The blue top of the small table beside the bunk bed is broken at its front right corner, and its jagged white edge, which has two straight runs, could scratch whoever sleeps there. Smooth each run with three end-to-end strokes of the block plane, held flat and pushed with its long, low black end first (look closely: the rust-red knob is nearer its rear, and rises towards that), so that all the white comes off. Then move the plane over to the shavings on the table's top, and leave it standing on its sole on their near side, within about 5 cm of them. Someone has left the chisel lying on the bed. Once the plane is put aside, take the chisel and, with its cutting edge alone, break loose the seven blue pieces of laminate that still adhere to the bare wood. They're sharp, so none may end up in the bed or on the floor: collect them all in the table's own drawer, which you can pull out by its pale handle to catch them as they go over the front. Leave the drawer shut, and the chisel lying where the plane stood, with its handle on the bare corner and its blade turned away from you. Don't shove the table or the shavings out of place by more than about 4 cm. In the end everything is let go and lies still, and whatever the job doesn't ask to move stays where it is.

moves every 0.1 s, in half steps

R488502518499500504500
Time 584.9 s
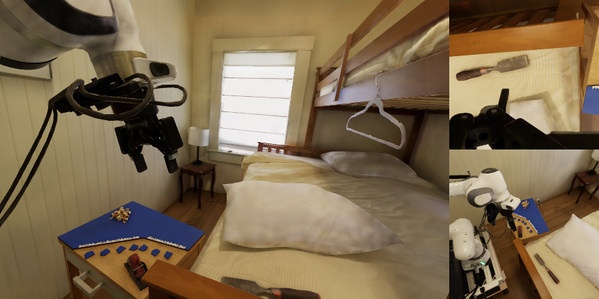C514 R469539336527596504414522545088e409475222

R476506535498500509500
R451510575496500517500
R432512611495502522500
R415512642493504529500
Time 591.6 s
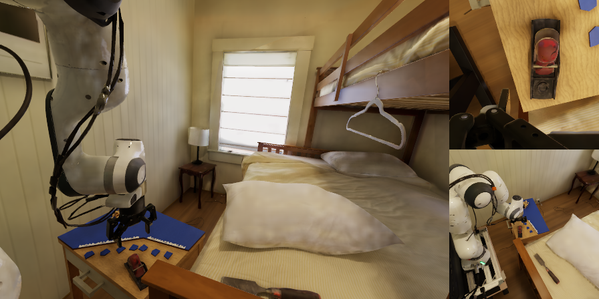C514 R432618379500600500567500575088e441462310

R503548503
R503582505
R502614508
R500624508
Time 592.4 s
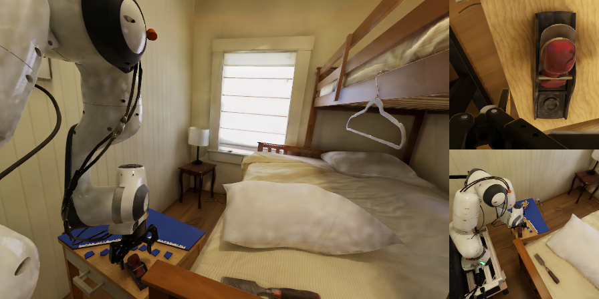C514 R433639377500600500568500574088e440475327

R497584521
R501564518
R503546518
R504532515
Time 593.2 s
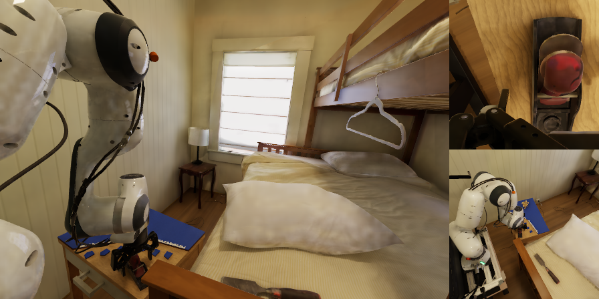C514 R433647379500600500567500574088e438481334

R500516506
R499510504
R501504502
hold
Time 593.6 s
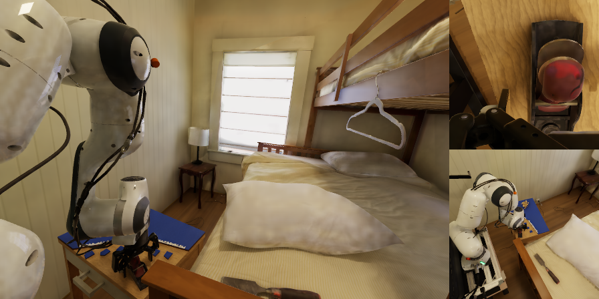C514 R433649379500600500567500575088e438483335

R500496500
R499494498
R499494498
R501494498
R501494498
R499494498
R499494498
R501494498
R501494498
R501496496
R501496496
R500498494
R500498494
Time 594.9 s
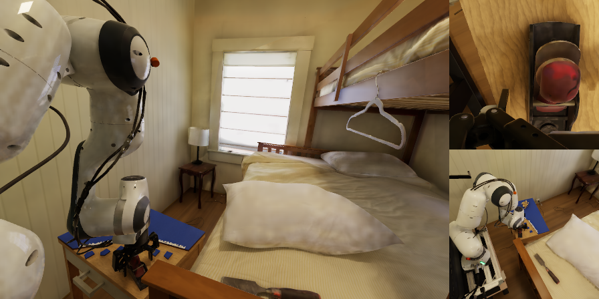C514 R433649380500600500567500575088e438483335

R500498494
R501498496
hold
hold
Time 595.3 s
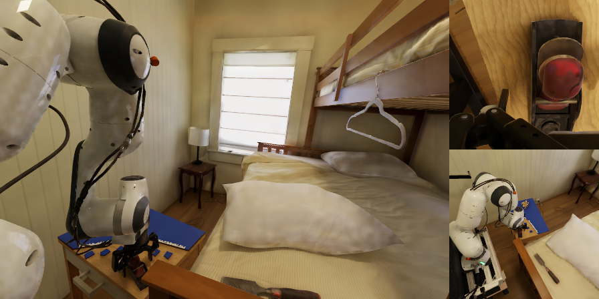C514 R433648379500600500567500575088e438483335

hold
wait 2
R500502500500502500460
R500502500500502500460
R500502500500502500460
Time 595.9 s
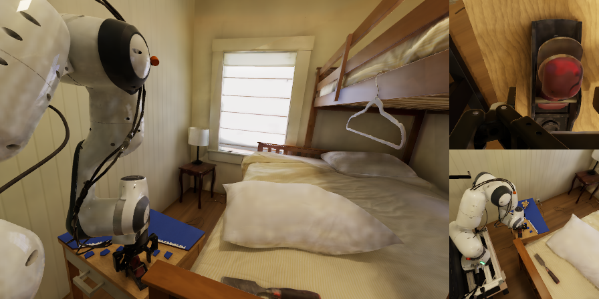C514 R433648379500600500567500575071e438483335

R498502501500502500460
R498502501500502500460
R498502501500502500460
R498502501500502500460
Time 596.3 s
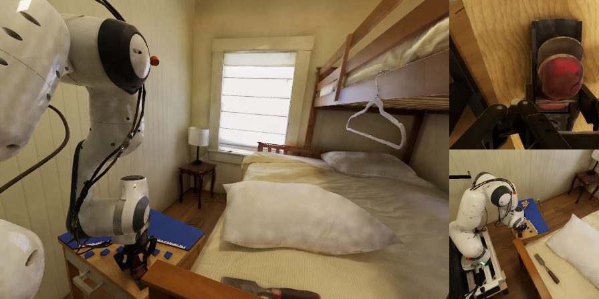C514 R433648379500600500567500574046e438483335

R498502501500502500460
R498502501500502500460
hold
hold
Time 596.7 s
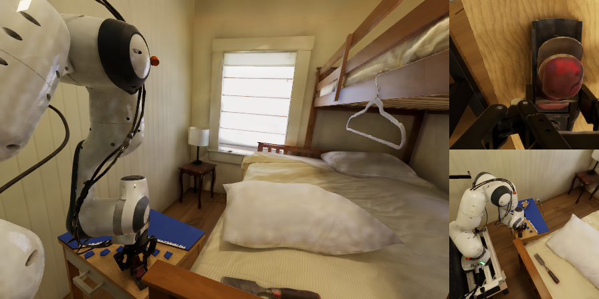C514 R433648379500600500567500574046e438483335

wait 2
R498478501
R498456501
R481420505500492500490
R465388509498486501490
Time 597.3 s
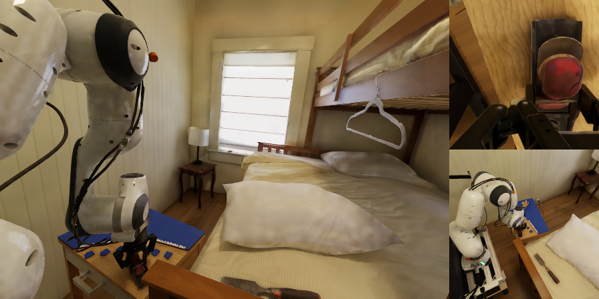C514 R432645380500600500567500574046e437480333

R419398521500468500490
R384422530500450500490e459454453
R356458535499436498490
R341488541499428498490
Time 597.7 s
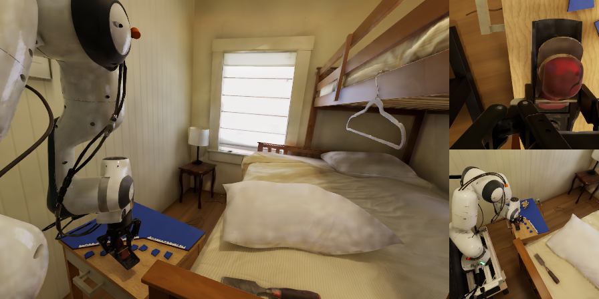C514 R414634383500600500550500586046e432474326

R334506551499426498490
R337516563499424498490
R342524570499422498490
R343530574499422498490
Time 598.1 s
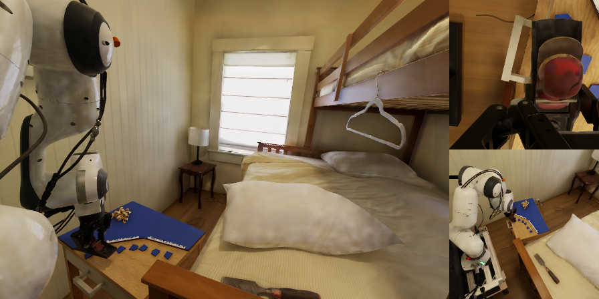C514 R388634388499600500517500599046e423478329

R342532578499422498490
R341532578499424498490
R354536575499432498490
R370538571501438498490
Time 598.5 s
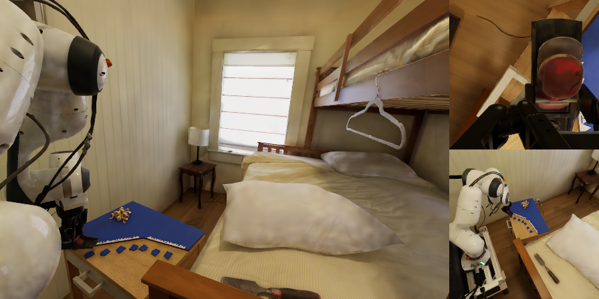C514 R364637395499600499483501599046e415486334

R416548557501456498490e457578540
R456556544501472498490
R487546536501484498490
R504532530501488498490
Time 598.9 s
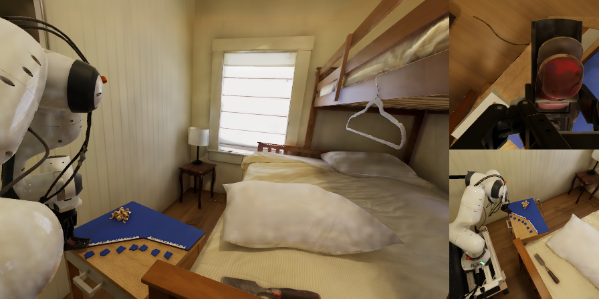C514 R356643397499600499472501596046e410494338

R508516529501490498490
R505504528503492497490
R503500526503492497490
R502500524503492497490
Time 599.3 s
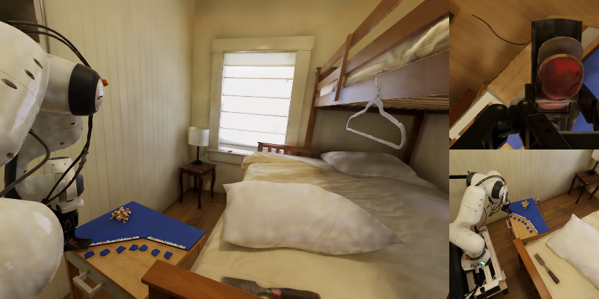C514 R356644399499600499471501596046e410495339

R503502520501494498490
R503504512
R503504505
hold
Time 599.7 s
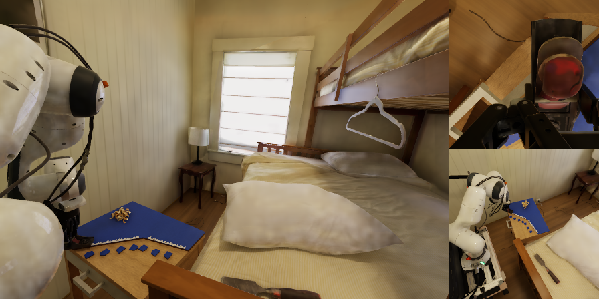C514 R356644401500600500469500595046e410496339

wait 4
R499504498
R499512498
R499516498
R500522500
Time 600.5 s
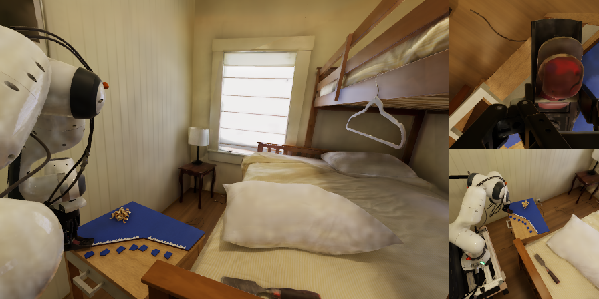C514 R356645401501600499469501595046e410497340

R499522502
R497522503
R510520508
R523520510
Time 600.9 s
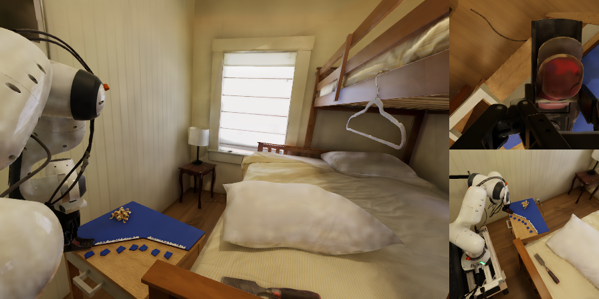C514 R357646401501600499468501595046e410498340

R539520515
R550518518
R558518518
R564518516
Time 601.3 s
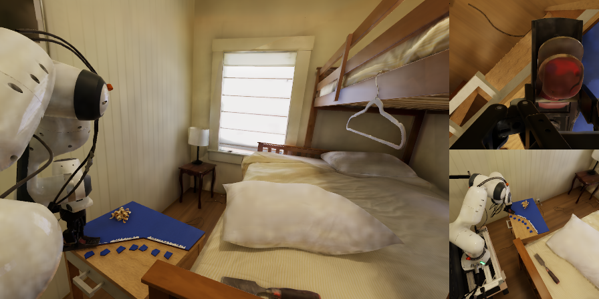C514 R362647404501600500469501595046e412498341

R566518514
R565518510
R564518506
R563516502
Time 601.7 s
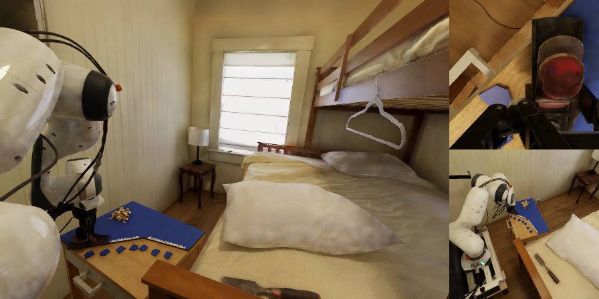C514 R370647408502600500469501595046e416498342

R562516500
R562516499
R564516498
R564516498
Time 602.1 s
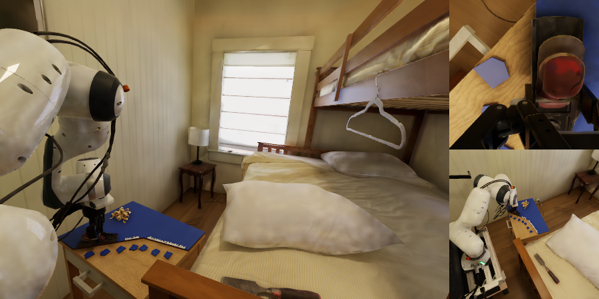C514 R377647411502600500469501595047e420498343

R564514498
R563514496
R563514496
R563514496
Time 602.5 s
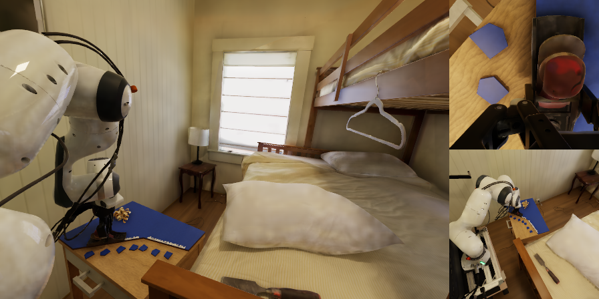C514 R385647414502600500469501595047e424498344

R561514497
R561512497
R561512497
R559512497
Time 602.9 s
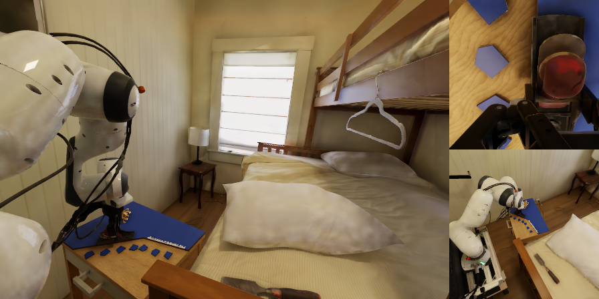C514 R393647416502600500469501595047e427498344

R559512497
R558512500
R556512500
R556510500
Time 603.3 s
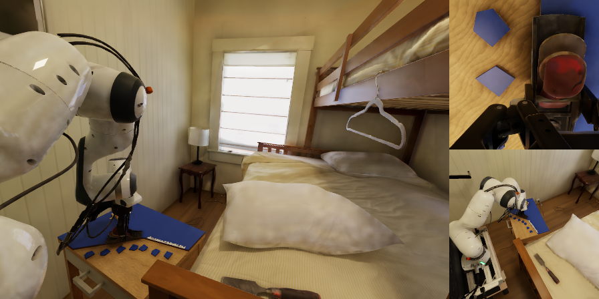C514 R401648418502600500469501595047e431498345

R554510502
R555510504
R553510505
R553510507
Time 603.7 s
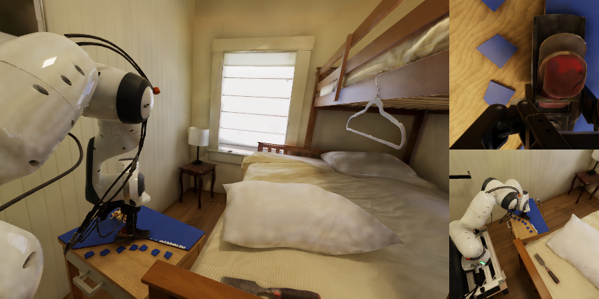C514 R409648420501600500469501595047e435498345

R552510509
R552510511
R549510512
R545510513
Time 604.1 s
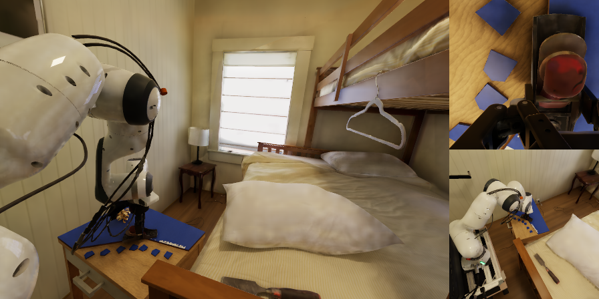C514 R417648422501600500469500595047e439498345

R529492507
R515474502
R482460492
R455446485e480456478
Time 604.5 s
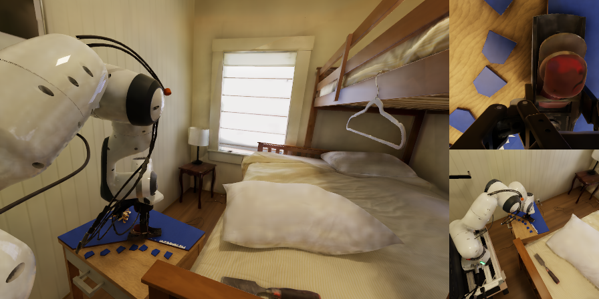C514 R420646424501600500468500595047e440498345

R409452466e457454476
R372462446
R343474427
R332482417
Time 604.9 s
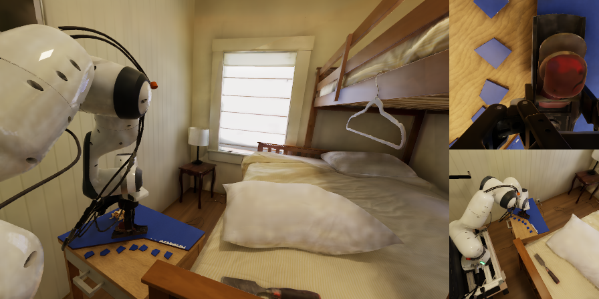C514 R402643420501600500465500594047e433495343

R334486417499506502490
R341486421501508502490
R347486426501508502490
R348484430501510502490
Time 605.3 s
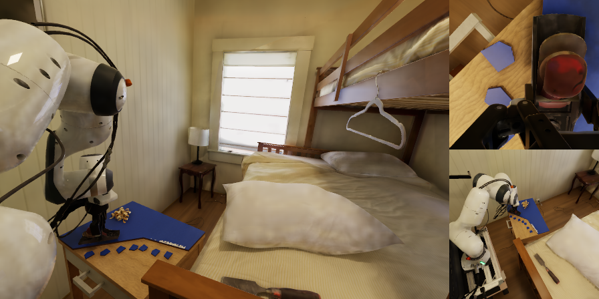C514 R376643410501600499465501594047e420495341

R362486437501510502490
R372488444501510502490
R414502464501508502490
R449518480501508502490
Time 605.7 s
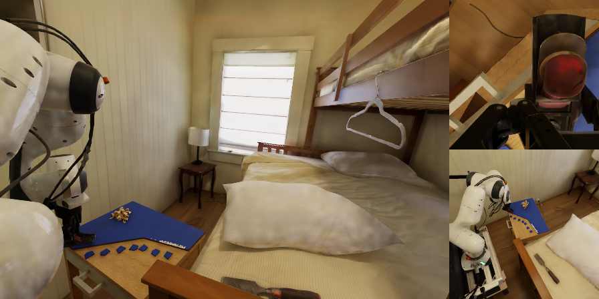C514 R357642401501600500464500593047e411495339

R482520494499510502490
R501520502499510502490
R502512506499510502490
R497506503501508502490e491504498
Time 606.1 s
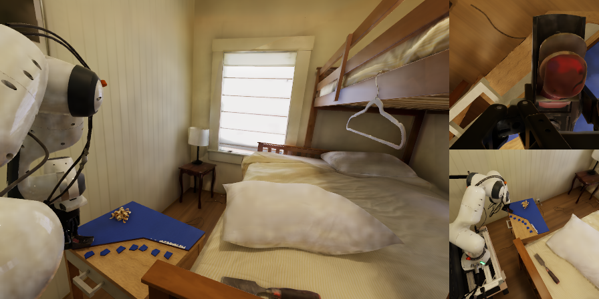C514 R357645401502600500465501594047e409496339

R494502502501508504490e491500498
R492500500501508504490
R492500500501506504490
R494500500
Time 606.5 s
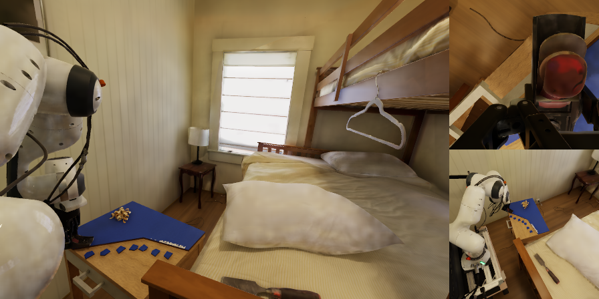C514 R357645401501600500468501595047e409496339

hold
hold
hold
R501502498
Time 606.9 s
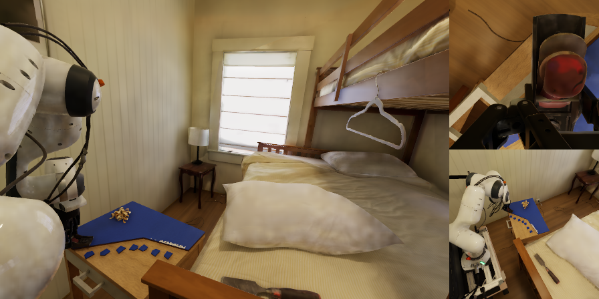C514 R356645402500600500468500595047e408496339

R503500495
R501500496
R501500496
R501500496
R501500496
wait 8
R500504500
R500512500
R500518500
R501522502
R501526502
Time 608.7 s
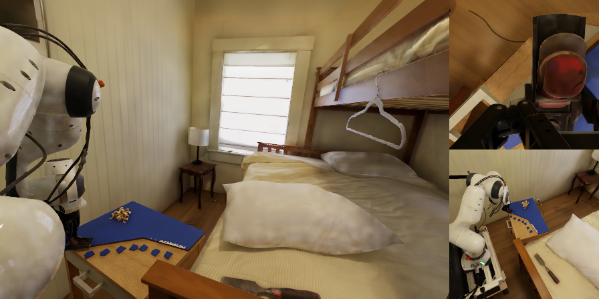C514 R357646401500600500468500595047e408497339

R501526502
R510522508
R520516515
R534514518
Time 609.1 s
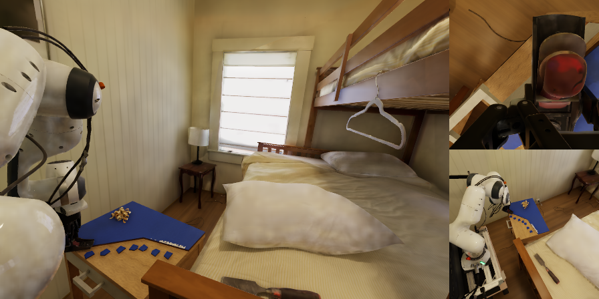C514 R358648401500600500469500595047e408498340

R542514520
R551512520
R554512519
R558512518
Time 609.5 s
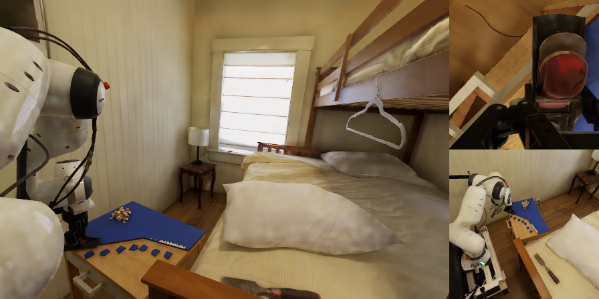C514 R362648404500600501471499596047e410498340

R557512514
R559512512498494499490
R558512510498494499490
R560512507498494499490
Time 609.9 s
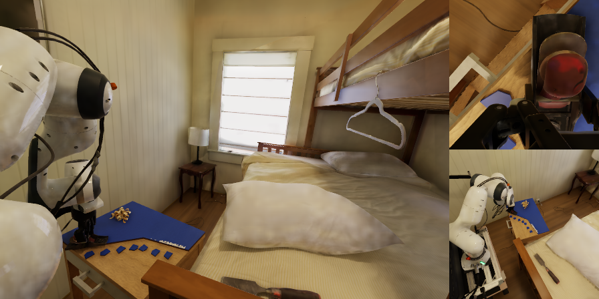C514 R369648407500600501471499596047e414498341

R562512507498494499490
R564512506498494499490
R564512508498494499490
R500500500500500500490
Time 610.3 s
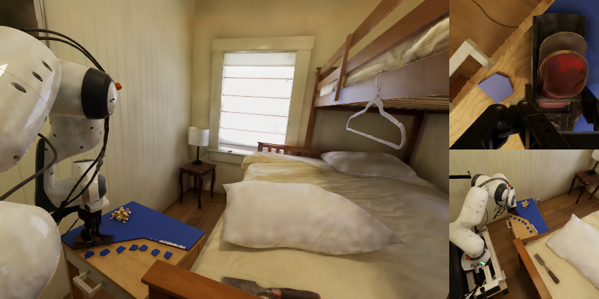C514 R374648409500600501471499596047e415497342

R500500500
R493500496
R493500496
R495500497
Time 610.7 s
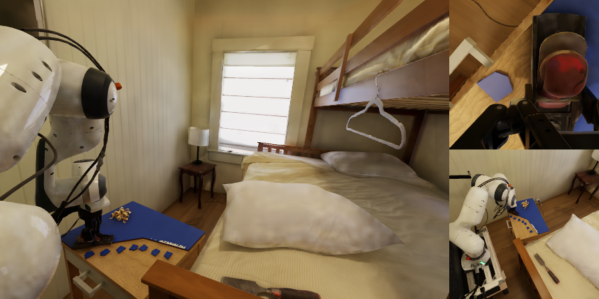C514 R374648409500600501471499596047e416497342

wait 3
R511500501
R522500507
R535500509
R547500513
R555502515
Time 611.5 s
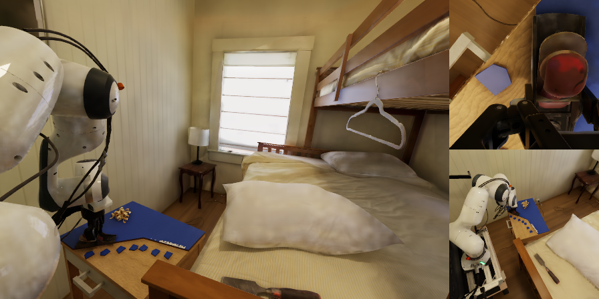C514 R377648410500600501473499596047e417497342

R557502514
R559502512498494501490
R556502510498492501490
R556502510498492501490
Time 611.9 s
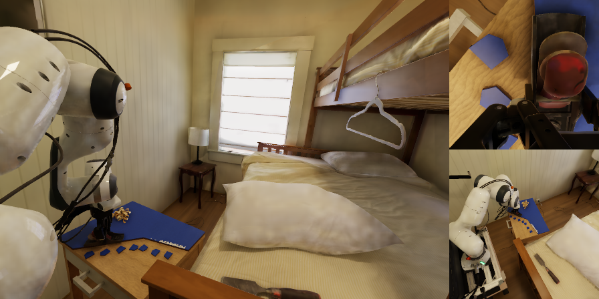C514 R384648413500600501474499596047e421497343

R554502509498492501490
R554502509498492501490
R553502507498492501490
R553502507498492501490
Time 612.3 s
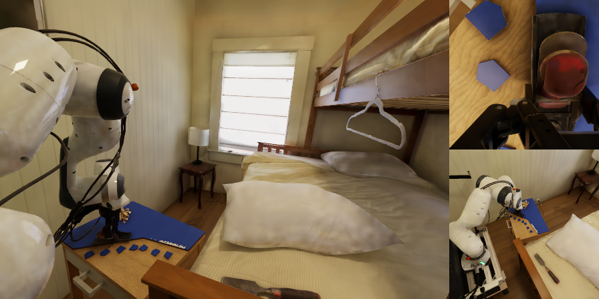C514 R391648415500600501473499596047e424497344

R553502507498492501490
R553502507498492501490
R553502507498494501490
R551502507498494501490
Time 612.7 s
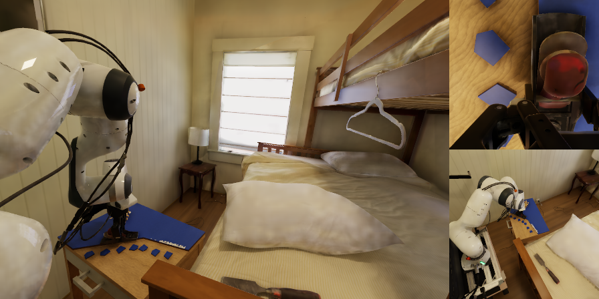C514 R398648417500600501473499596047e428497344

R552502509498492501490
R552502509498492501490
R552504509496492501490
R550504510496492501490
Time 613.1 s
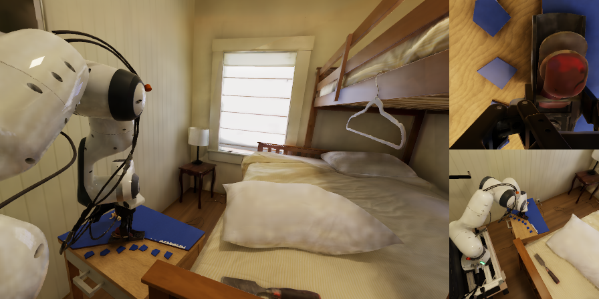C514 R405648418500600501472499596047e431497344

R551504512496492501490
R549504512496492501490
R549504514496492501490
R549504514496494501490
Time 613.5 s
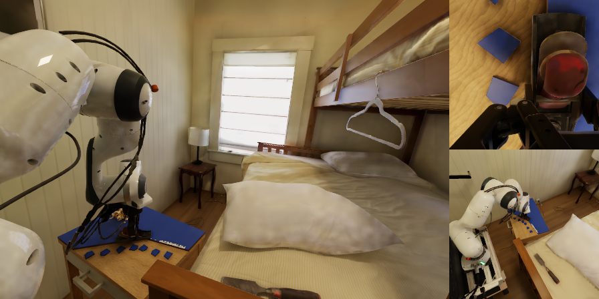C514 R410648419500600501472499596047e434497344

R550504516496494501490
R548504517496494499490
R544504520496492499490
R531486517496492501490
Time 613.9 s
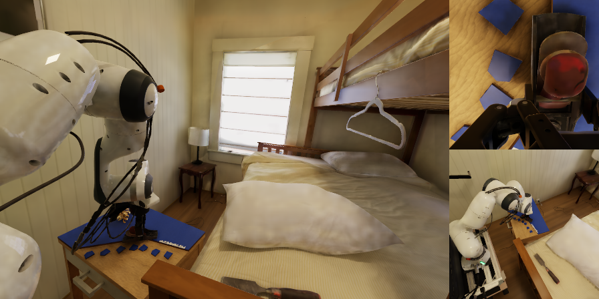C514 R418648421500600501471499596047e438497344

R518468514496492501490
R495452505496494501490
R479436497496494499490
R432446478496494499490
